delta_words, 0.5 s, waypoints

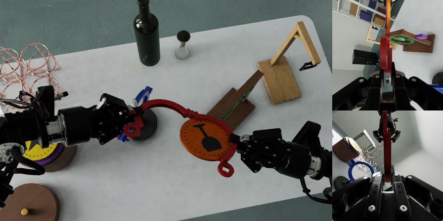R 150 718 151, -95 -11 29, 24 -84 48, 13. L -63 691 205, 87 40 30, -23 85 -48, 14. Camera 1011, 0 96 30, 100 0 0

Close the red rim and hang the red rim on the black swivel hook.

R right 0 tipaway 0 close 13 L up 1 tipaway 0 close 14
